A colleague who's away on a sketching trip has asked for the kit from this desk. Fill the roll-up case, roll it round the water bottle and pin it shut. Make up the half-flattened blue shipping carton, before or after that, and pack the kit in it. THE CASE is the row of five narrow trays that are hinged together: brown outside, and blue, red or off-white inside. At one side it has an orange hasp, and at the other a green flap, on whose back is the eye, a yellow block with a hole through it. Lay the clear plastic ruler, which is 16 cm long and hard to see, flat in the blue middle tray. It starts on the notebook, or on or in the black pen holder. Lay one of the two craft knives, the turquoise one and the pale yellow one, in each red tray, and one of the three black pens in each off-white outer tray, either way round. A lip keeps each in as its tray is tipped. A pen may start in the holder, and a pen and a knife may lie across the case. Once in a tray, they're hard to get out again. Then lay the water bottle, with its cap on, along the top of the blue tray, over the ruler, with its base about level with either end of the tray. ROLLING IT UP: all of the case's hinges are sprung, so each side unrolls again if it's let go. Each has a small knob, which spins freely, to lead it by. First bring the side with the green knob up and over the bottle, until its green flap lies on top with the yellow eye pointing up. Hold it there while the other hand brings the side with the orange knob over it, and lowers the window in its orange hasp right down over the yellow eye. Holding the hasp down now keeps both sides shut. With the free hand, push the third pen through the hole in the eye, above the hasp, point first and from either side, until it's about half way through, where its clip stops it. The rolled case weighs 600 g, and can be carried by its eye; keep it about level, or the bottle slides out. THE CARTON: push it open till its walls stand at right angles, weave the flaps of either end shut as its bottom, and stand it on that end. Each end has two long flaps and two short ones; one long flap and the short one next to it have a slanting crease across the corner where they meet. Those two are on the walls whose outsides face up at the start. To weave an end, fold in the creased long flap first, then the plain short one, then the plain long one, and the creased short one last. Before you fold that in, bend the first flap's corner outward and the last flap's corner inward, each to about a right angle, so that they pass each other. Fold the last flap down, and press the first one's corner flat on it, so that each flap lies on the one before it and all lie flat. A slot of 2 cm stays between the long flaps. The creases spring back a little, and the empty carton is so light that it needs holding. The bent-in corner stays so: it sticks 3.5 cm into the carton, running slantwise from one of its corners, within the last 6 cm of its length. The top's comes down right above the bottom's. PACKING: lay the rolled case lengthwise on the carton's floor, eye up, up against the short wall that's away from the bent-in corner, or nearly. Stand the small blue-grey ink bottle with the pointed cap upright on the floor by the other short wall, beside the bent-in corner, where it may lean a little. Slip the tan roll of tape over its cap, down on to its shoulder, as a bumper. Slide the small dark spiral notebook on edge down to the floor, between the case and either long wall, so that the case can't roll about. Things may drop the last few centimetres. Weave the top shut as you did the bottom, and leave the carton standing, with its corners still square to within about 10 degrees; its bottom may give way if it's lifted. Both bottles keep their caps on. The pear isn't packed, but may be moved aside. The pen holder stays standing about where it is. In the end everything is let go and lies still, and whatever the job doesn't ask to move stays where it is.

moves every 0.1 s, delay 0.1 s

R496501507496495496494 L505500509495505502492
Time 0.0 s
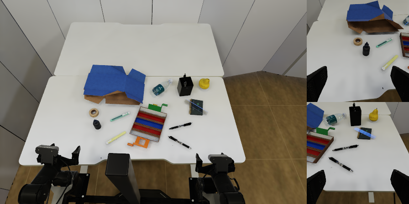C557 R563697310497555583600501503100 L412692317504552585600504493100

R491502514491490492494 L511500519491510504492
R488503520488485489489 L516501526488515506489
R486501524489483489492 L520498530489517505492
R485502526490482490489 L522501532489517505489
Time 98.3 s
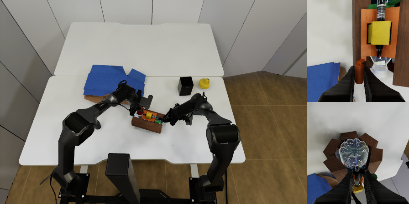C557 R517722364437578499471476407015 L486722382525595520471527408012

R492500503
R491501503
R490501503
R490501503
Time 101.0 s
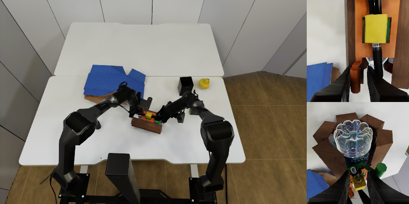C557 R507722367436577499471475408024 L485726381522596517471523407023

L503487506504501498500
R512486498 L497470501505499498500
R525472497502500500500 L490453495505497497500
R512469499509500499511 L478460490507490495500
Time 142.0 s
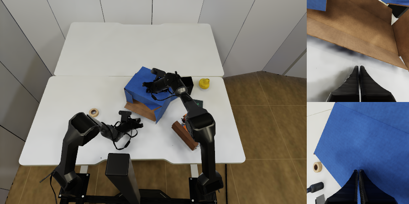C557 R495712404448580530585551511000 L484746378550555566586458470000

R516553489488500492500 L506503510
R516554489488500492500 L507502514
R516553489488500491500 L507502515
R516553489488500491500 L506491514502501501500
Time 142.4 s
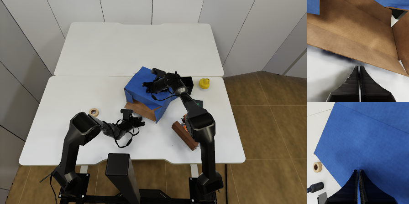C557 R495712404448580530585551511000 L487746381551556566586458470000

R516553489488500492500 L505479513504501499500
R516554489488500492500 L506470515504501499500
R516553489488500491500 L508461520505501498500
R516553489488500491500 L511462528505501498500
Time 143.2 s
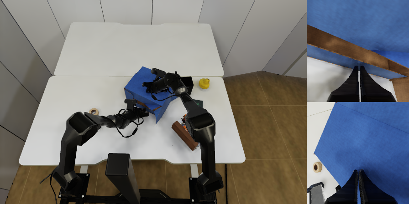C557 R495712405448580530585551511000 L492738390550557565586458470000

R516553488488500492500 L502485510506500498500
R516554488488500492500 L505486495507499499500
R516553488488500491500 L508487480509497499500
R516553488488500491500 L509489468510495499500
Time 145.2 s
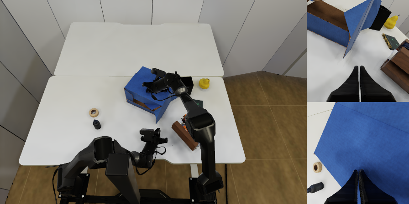C557 R495712405448580530585551511000 L513735358534537587591464480000

R516553488488500492500 L501496521504498501500
R516554488488500491500 L499496520504499501500
R516553488488500491500 L500496517504500501500
R516553488488500492500 L502496514504501502500
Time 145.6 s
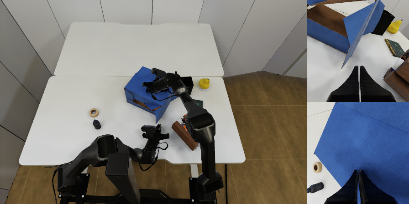C557 R495712405448580530585551511000 L513735364530535589592464483000

R516554488488500491500 L502496513503501502500
R516553488488500491500 L502496512503501501500
R516553488488500492500 L502496511503501501500
R516554488488500491500 L502497510
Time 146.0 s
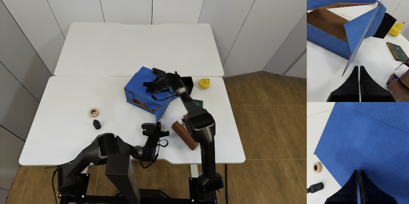C557 R495712405448580530585551511000 L513734367529533590592465483000

R516553488488500491500 L502497507
R516553488488500492500 L502498505
R516554488488500491500 L502498503
R516553488488500491500 L503498502
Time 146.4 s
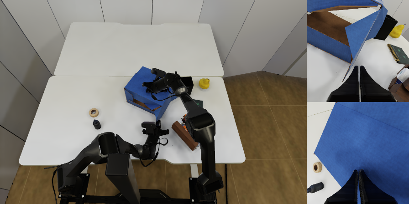C557 R495712405448580531585551511000 L513734369529533590592465483000

R516553488488500492500 L503498502
R516553488488500491500 L503497502
R516553488488500491500 L502498502
R516553488488500492500 L502498502
R516553488488500492500 L502498502
R516553488488500491500 L502498502
R516554488488500491500 L502498502
R516553488488500492500 L502498502
R516553488488500491500 L501499501
R516553488488500491500
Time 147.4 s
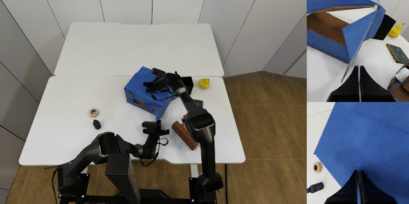C557 R495712405448580531585551511000 L514734369530532590592466481000

R516554488488500492500
R516554488488500491500
R516553488488500491500
R516553488488500491500 L501500500
R516553488488500492500 L502500500
R516553488488500492500 L492500505
R516554488488500491500 L482500511500498500500
R516554488488500491500 L475501515
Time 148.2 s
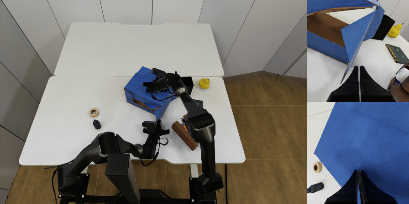C557 R495712405448580531585551511000 L513734370530531590592467480000

R516553488488500491500 L473499519
R516553488487500491500 L478498523
R516553488488500492500 L482497527500500498500
R516553488488500492500 L490495530
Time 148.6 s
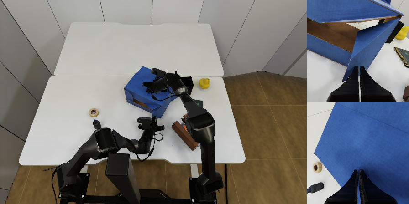C557 R495712405448580531585551511000 L507734377530532590593468481000

R516554488488500491500 L496494531502500498500
R516554488487500491500 L497494523
R516553488487500491500 L497494514
R516553488488500492500 L497494508
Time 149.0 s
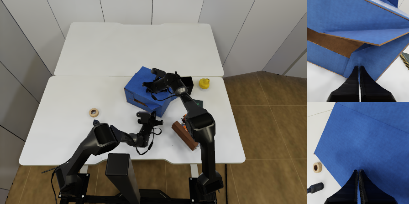C557 R495712405448580531585551511000 L506734384532532589592467479000

R516555487487500491500 L497495506
R516553488488500491500 L491496492500498498500
R516553488487500492500 L485498479499499499500
R516553488487500491500 L481499470
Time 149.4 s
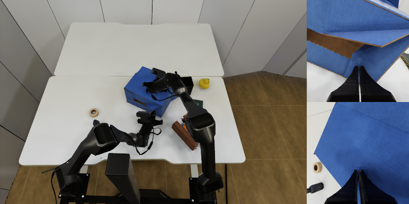C557 R495712405448580531585551511000 L505735383531532590592468479000

R516553488488500491500 L479481469
R516554487487500491500 L478462471
R516555487487500491500 L476447477501499498500
R516553488487500492500 L475443480
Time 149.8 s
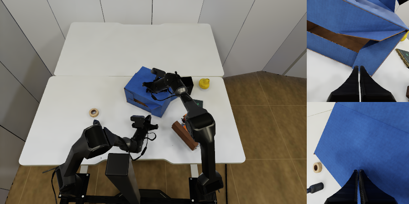C557 R495712405448580531585551511000 L498728374532532589592467479000

R516553488487500491500 L479449486500500500500
R516553488488500491500 L484456490
R516554488487500491500 L499478505
R516555487487500491500 L511498519498501501500
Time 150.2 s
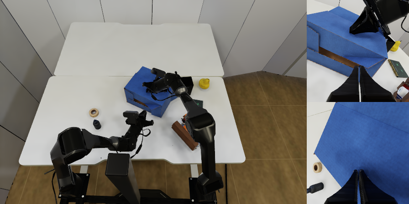C557 R495712405448580531585551511000 L493710371532530590592466479000

R516553488487500491500 L512506518
R516555487487500491500 L515510522
R516554487487500491500 L519510527
R516555487487500491500 L517508520
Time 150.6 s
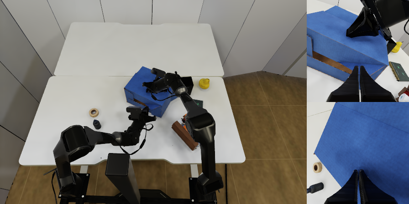C557 R495712405448580531585551511000 L497711378532532589592466479000

R516554488487500491500 L509504510
R516554488487500491500 L503502503
R516554488487500491500 L505511496499501500500
R517555487487500491500 L508521490498502500500
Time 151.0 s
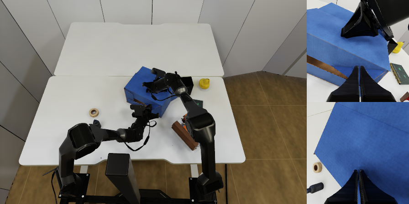C557 R495712405448580531585551511000 L500713382532532589592467479000

R517555487487500491500 L513527490
R516555487487500491500 L515529492
R516553488487500491500 L517521504502499499500
R516553488487500492500 L519512515504498497500
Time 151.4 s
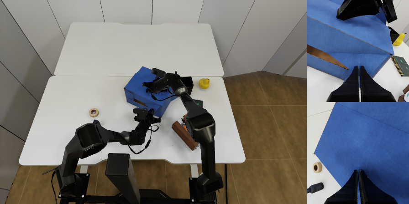C557 R495712405448580531585551511000 L503722380533535588592468478000

R516554488487500491500 L514503513504499497500
R517555487487500491500 L506498507502499498500
R516554487487500491500 L502497503
R516554487487500491500 L502496502
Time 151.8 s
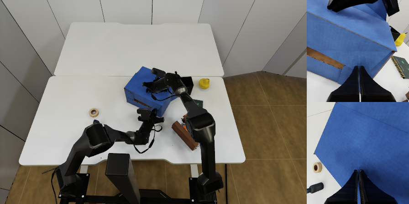C557 R495712405448580531585551511000 L507725383533532589592468478000

R516553488487500492500 L493496491501501500500
R516554488487500491500 L485495481501503501500
R516554488487500491500 L478488488502508506500
R516554487487500491500 L476479500503512509500
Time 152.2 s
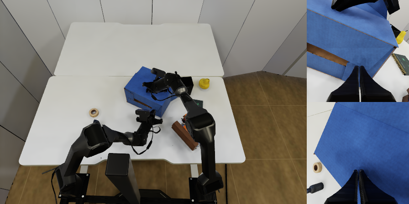C557 R495712405448580531585551511000 L504725380534533588592470475000

R516555487487500491500 L476474511503514512500
R517555487487500491500 L474475515502515514500
R516554488487500491500 L475477514502516516500
R516553488487500491500 L475479512501517516500
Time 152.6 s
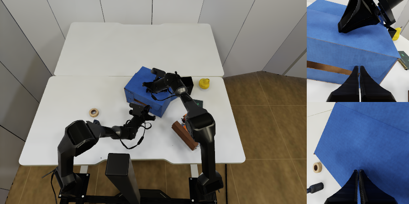C557 R495712405448580531585551511000 L497717384543535583590482461000

R516554488487500492500 L475479512501517517500
R516555487487500491500 L475479511501517517500
R516555487487500491500 L484486506501512511500
R516554488487500491500 L493491502500506504500
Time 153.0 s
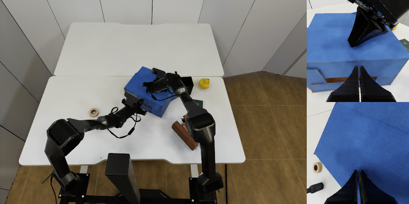C557 R495712405448580531585551511000 L488711389551542575583500444000

R516553488487500491500 L500494499
R516554487487500491500 L501495499
R516555487487500491500 L500494500
R516555487487500491500 L500493501
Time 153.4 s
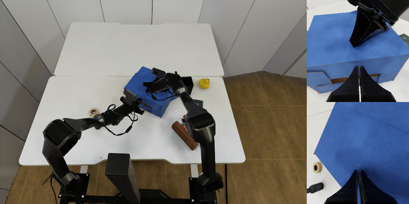C557 R495712405448580531585551511000 L487711389552544573580503440000

R516554487487500491500 L500493501
R516553488487500491500 L500493501
R516553488487500492500 L500493500
R516554487487500491500 L501493500
R516555487487500491500 L501494500
R516554488487500491500 L500494501
R516554488487500491500 L500494501
R516554487487500491500 L500494501
R516555487487500491500 L500494500
R516555487487500491500 L500494500
R516554488487500491500 L500494501
R516553488487500492500 L500494501
R516554488487500491500 L500494500
R516555487487500491500 L501494500
R516554487487500491500 L500494500
R516555487487500491500 L500494501
R516554488487500491500 L500494501
R516554488487500491500 L500494501
R516554488487500491500 L500494501
R514540490489501493500 L500494500
R511525494492501496500 L500494500
R509513497494502497500 L500494501
R509513497494502497500 L500494501
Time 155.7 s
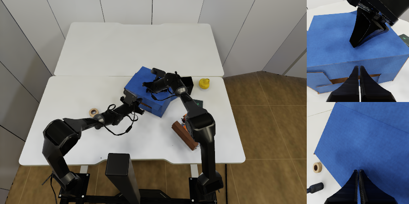C557 R495712405448580531585551511000 L487711389553544573580503440000

R507500499497503499500 L500494500
R505486502500503502500 L501494500
R503473505503503504500 L500494500
R502474505503503504500 L500494501
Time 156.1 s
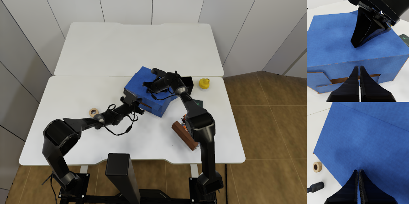C557 R495712404449581529586551509000 L487711389553544573580503440000

R508473492503503503500 L500494501
R514475476501503502500 L500494501
R518477467 L500494500
R513482478 L500494500
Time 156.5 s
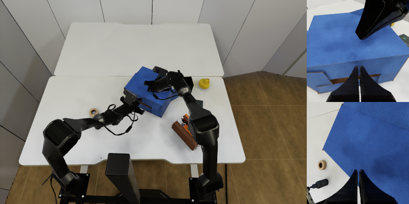C557 R497704400448580531585552509000 L487711389553544573580503440000

R514484478 L500494501
R516485474 L500494501
R519483467 L500494500
R514485477 L500494500
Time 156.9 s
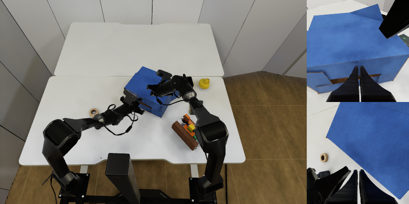C557 R501700390448580531585552508000 L487711389553544573580503440000

R514488476505499500500 L502491510
R516491472508497497500 L505487519
R518493469509496496500 L506487523
R518494467511495495500 L507494523
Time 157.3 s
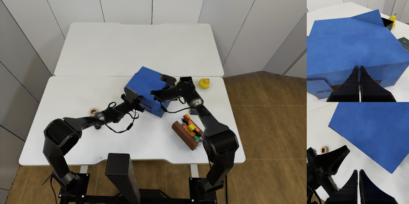C557 R506696380449579533586550512000 L489708393553543573580502440000

R519496465513493493500 L508500522
R517497467513493493500 L508502519
R518498467513492492500 L505509510498499500500
R519498466514492492500 L501514502496499501500
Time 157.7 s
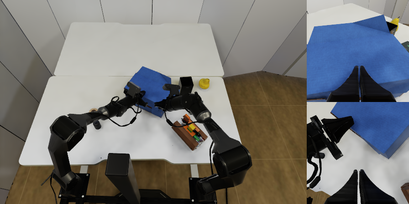C557 R511695367451579538587542525000 L491708400553543573580503440000

R518498467513493493500 L499516498495499501500
R518498467514493493500 L497518497495499501500
R518498466514493493500 L497519495495499501500
R517498468513493493500 L497522494494499502500
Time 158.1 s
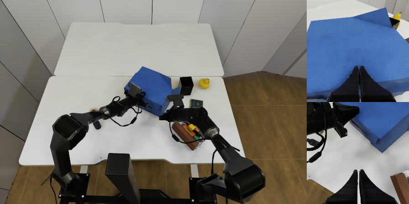C557 R516694355454578543587530538000 L491711400552546572580503440000

R517498467513493492500 L496528493493499503500
R518498465513492492500 L495534491491499504500
R518498467513493493500 L494538490490499505500
R518499467512494494500 L494537490490499504500
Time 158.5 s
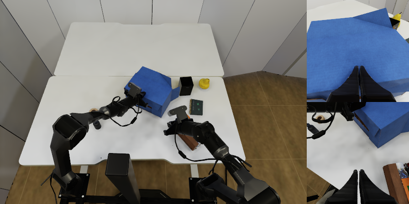C557 R521693343456575549585515551000 L491711400552546572580503440000

R518500465512494493500 L494537490490499504500
R518500467511494493500 L494537490490499504500
R514501479507497496500 L488535477490499504500
R509502491503500498500 L482533464490499504500
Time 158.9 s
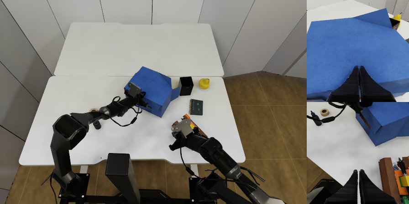C557 R526692331457571556580502560000 L491711400552545573580503440000

R504502498 L478529455492499503500
R502503500 L475526452493499502500
R502503500 L475528452494499502500
R502503500 L476527453496499501500
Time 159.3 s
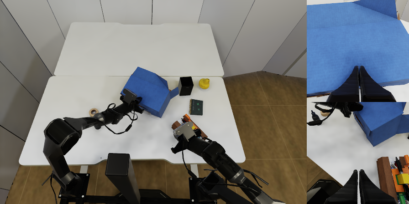C557 R527691330457570557580499560000 L486711389553544573580503440000

R502503500 L478530455497498500500
R502503500 L479531458498498499500
R502502500 L481534462499498499500
R501502500 L484531467
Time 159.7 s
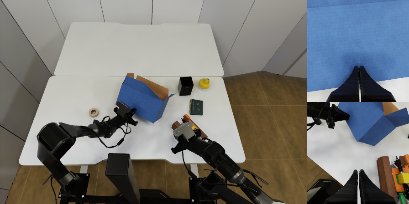C557 R527691330458570557580499560000 L478720375552545572580503441000

R501502500 L488528474502499497500
L490529477502499496500
L491531480501499496500
L492532481501499497500
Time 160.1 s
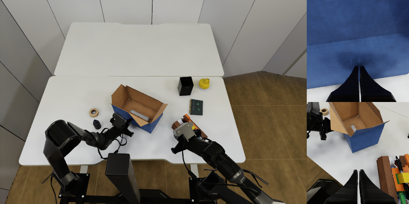C557 R527692330458570557580499560000 L473731367552545573581503441000

L490513476
L487494469
L485483468
L489470480500498498500
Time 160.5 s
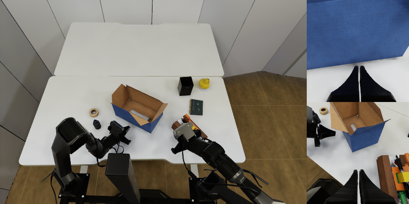C557 R527692330458571557580500560000 L470735358553544572580503440000

L493461491500498498500
L496463496
L497465497
L499462498
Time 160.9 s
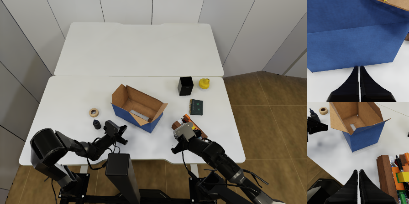C557 R527692330458571557580500559000 L468723355553542573580502441000

L499463499
L500462498
L500461498
L500463498
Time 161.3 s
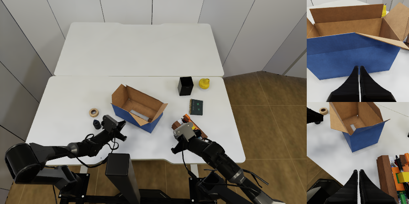C557 R527692330458571557580500560000 L468710355553543574581503441000

L501468499499503503514
L502472499500507506507
L502480501501512510505
L501487502501514513500
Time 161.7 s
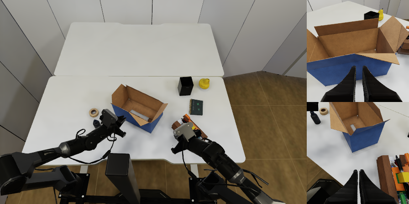C557 R527692330458571557580500560000 L468699356554545572578507437007

L502492503501516515507
L503494504502517517505
L503496505502518517507
L502500506501518518505
